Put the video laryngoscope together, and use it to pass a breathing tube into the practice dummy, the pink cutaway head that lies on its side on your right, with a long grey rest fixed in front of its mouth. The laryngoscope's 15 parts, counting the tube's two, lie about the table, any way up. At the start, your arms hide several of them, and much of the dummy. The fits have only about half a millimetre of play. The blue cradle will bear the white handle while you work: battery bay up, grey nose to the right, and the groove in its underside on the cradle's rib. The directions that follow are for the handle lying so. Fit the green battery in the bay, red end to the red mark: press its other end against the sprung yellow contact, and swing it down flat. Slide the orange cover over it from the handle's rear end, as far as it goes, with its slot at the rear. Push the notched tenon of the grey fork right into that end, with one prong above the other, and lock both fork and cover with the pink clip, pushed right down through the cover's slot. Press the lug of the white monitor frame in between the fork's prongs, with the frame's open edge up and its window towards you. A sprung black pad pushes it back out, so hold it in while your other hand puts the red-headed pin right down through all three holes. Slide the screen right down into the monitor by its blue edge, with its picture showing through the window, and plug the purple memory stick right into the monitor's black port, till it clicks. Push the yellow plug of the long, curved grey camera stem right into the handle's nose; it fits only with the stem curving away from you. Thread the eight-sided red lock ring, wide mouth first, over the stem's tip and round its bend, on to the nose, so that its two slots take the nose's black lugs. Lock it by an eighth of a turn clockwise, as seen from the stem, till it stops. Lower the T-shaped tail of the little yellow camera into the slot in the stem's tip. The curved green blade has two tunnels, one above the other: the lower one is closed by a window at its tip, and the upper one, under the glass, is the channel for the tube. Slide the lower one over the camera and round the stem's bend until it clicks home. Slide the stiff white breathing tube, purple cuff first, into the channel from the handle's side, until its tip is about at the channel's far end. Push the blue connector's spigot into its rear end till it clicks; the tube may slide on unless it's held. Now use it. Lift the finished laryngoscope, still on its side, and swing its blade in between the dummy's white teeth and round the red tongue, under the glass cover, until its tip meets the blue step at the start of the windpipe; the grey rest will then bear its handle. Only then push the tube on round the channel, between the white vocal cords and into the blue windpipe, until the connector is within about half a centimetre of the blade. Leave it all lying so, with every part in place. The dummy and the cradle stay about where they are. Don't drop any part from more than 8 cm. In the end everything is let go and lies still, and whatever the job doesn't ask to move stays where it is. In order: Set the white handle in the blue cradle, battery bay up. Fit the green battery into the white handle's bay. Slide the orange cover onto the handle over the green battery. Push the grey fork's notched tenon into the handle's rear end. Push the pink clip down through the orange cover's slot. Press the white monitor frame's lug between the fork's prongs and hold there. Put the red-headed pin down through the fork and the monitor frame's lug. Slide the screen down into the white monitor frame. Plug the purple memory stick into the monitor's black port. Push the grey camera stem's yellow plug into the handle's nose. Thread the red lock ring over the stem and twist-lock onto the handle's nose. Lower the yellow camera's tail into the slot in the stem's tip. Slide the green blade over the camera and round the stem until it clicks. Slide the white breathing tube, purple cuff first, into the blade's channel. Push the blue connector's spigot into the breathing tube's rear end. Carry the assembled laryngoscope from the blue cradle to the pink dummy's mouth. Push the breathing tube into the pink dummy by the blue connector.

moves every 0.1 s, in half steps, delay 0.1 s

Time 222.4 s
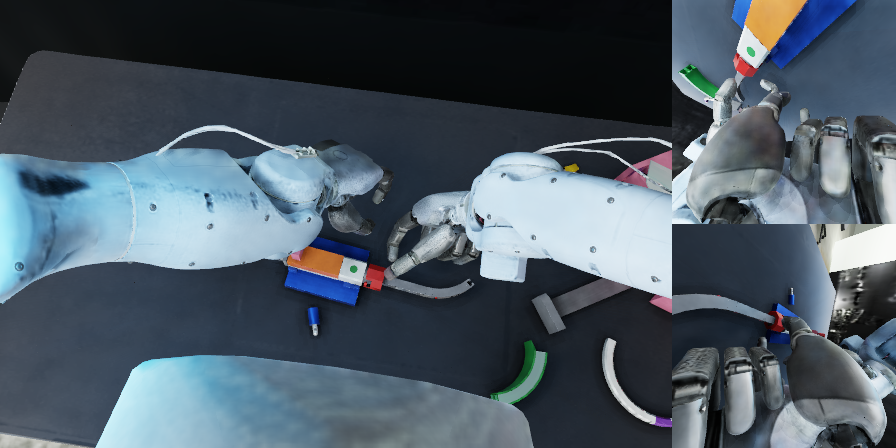C571 R525680300450566444480428434041e587577260 L517677318523596488527506596028e439578275

R595500557530472483500
R601504559533468482500
R599504557533468482500
R599504557534470481494
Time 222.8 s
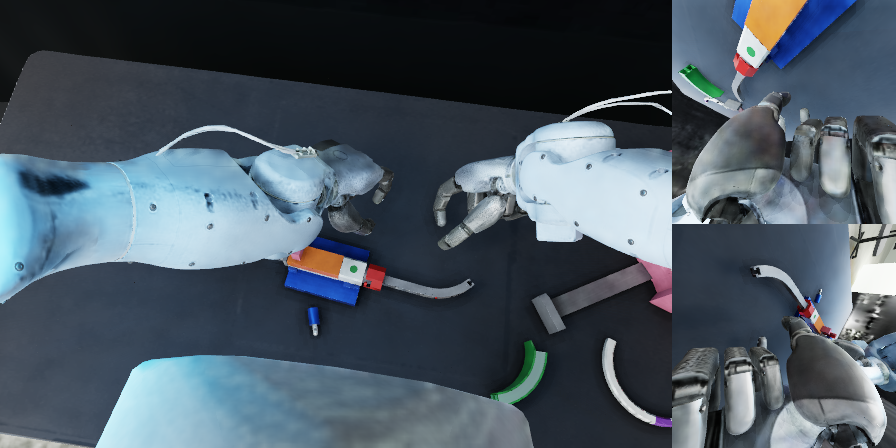C571 R545680313470582452488447416041e589575259 L517677318523596488527506596028e439578275

R601504559534470481494
R601504559534468481492
R601506556533468482495
R601506556533470482500
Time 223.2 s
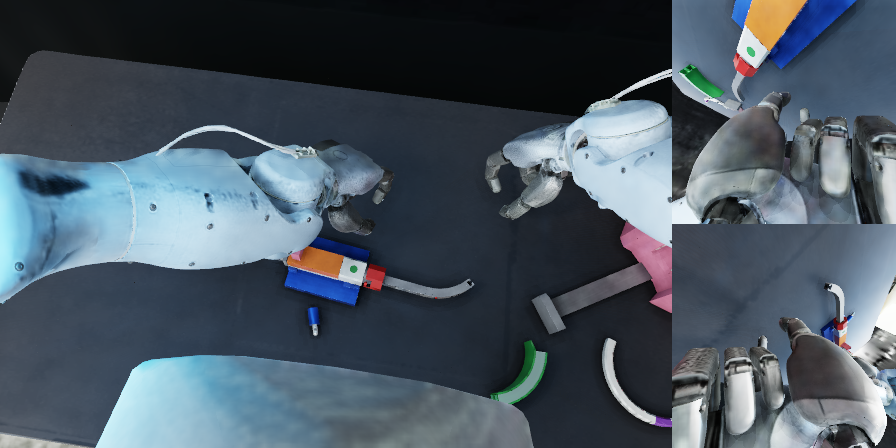C571 R567680326492596472504472404033e590575258 L517677318523596488527506596028e439578275

R601508556534470481500
R590506550530472483500
R579506542525474486500
R557506531518482489500
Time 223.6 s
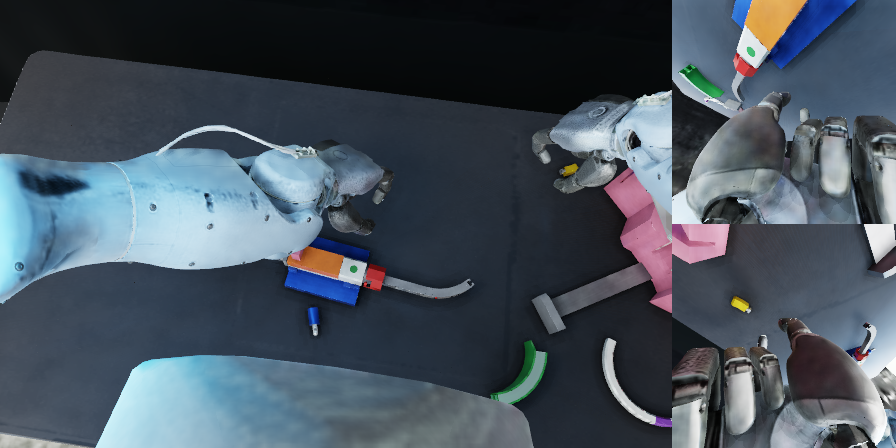C571 R585681336507600493521492403032e590580258 L517677318523596488527506596028e439578275

R540506520513488492500
R519502512505494496500
R503502502
hold
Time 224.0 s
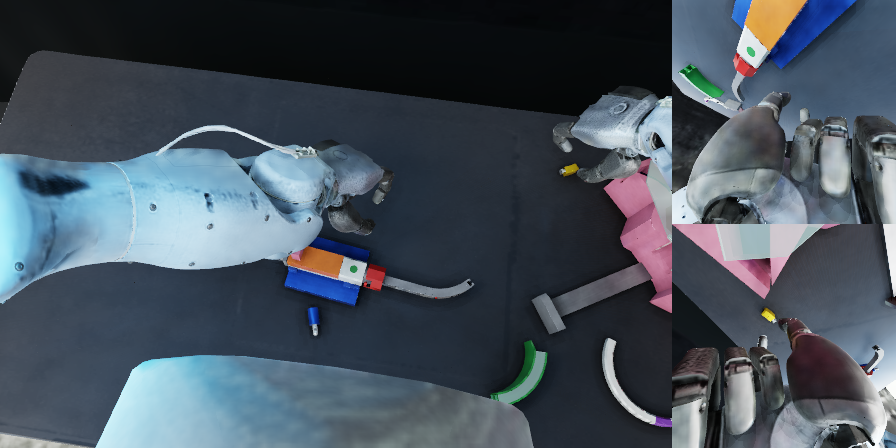C571 R594681341513599504531500405032e590585259 L517677318523596488527506596028e439578275

hold
hold
R500500500504498495500
R503500500504496491500
R502498501506496485500
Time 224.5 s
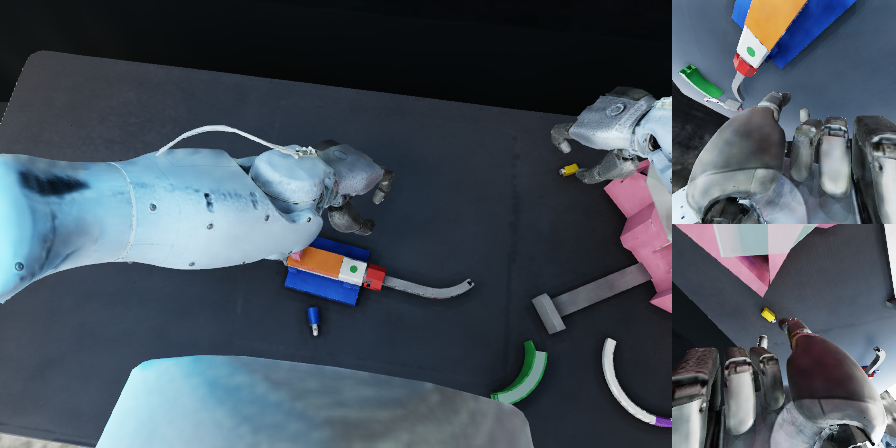C571 R594682341515599505531500405032e590584259 L517677318523596488527506596028e439578275

R502498501507496480500
R500498503504496488500
hold
hold
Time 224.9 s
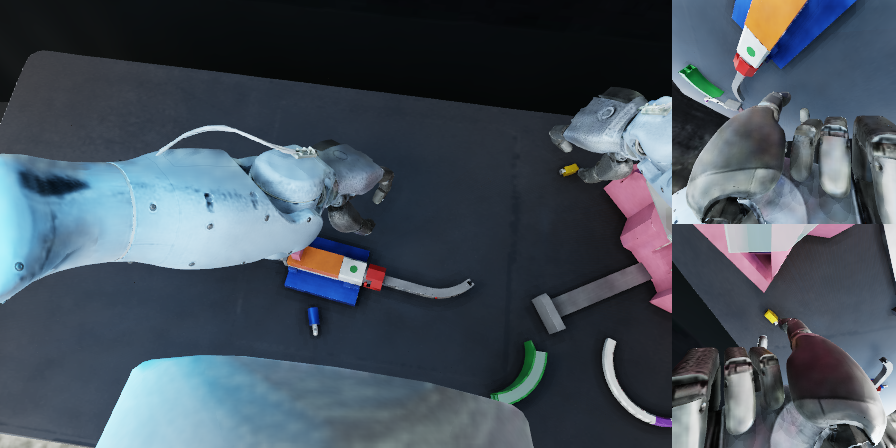C571 R594681342524597509533500406032e589581259 L517677318523596488527506596028e439578275

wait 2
R503510500
R504520501
R504532501
R504540501
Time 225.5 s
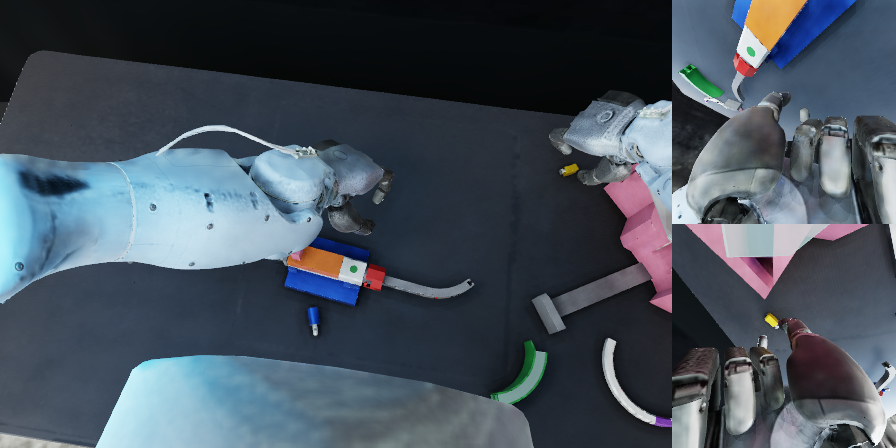C571 R595684342525596509534500406032e588584260 L517677318523596488527506596028e439578275

R503534500
R502524501
R502514501499500502482
R500510500499500502482
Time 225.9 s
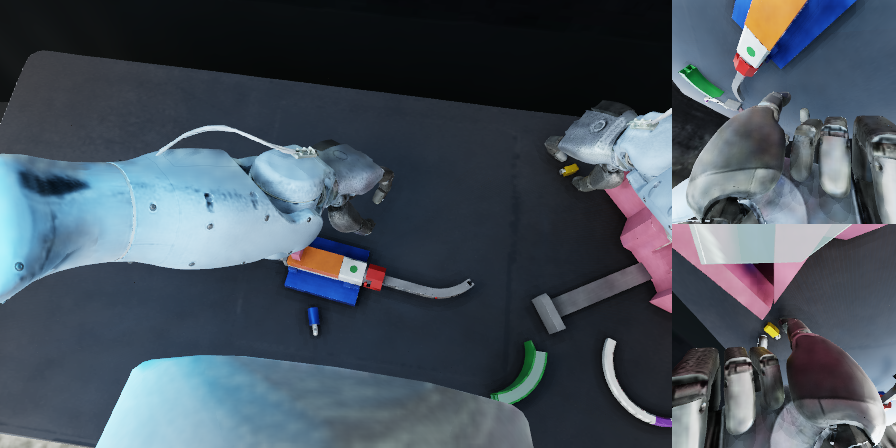C571 R596691342525597509534500406027e587590260 L517677318523596488527506596028e439578275

R499504502502500501480
R497502500502500501488
R500500500500500500493
R500498500500500500493
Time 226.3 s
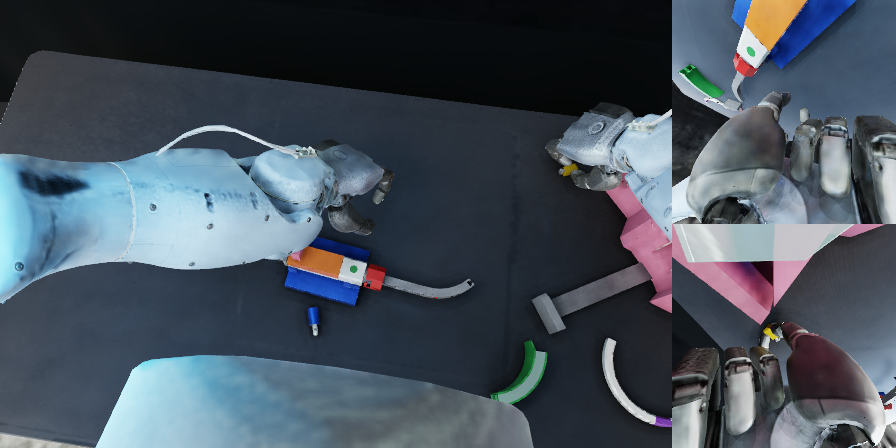C571 R596692342524597509534500406009e586591260 L517677318523596488527506596028e439578275

R500498500500500500493
R502488501
R503478500
R503470500
R503468500
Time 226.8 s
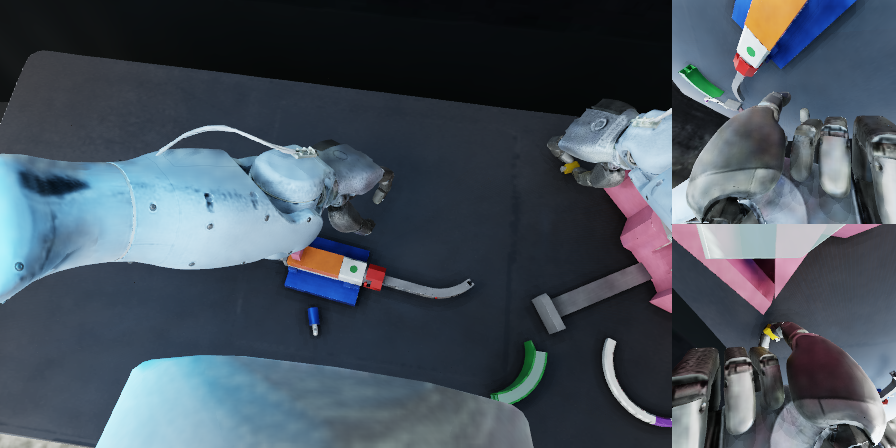C571 R595688342524597509535500406009e587589260 L517677318523596488527506596028e439578275

R502472501
R502480501
R503490500
R503498500
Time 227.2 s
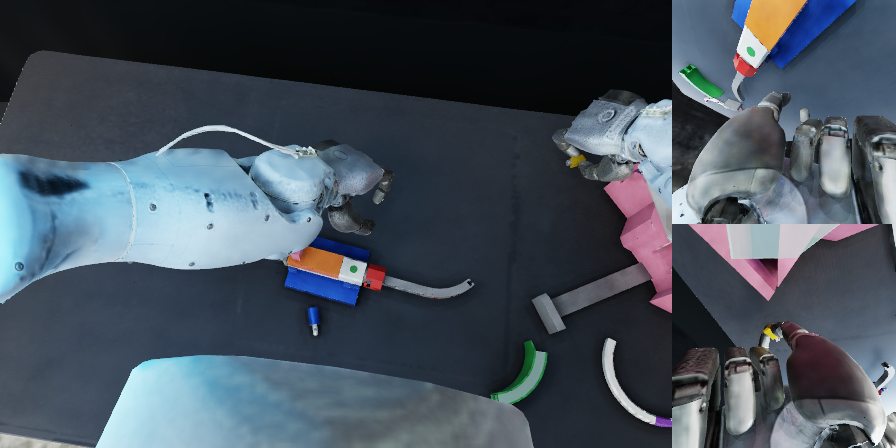C571 R595684342524597509535500406009e588584260 L517677318523596488527506596028e438578275

hold
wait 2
R481498478500494500493 L492486494486486492500
R461496458500488500493 L486470489472474484500
R439492434501480498493 L475452486458458476500
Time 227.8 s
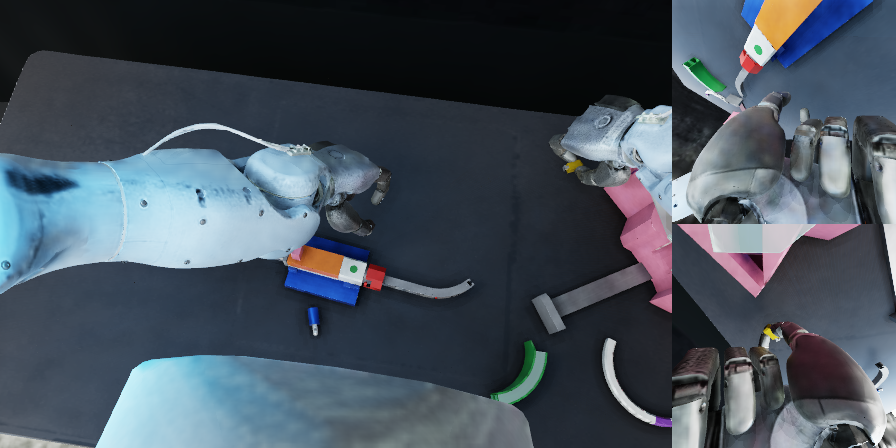C571 R593684339524597510537500407009e589580259 L516675317528594482521512597028e435578274

R421492415501474498493 L469440482447448467500
R416490412500472500493 L467440480445444466500
R416490412500472500493 L471444478444444468500
R415490411502470501493 L482452474442446471500
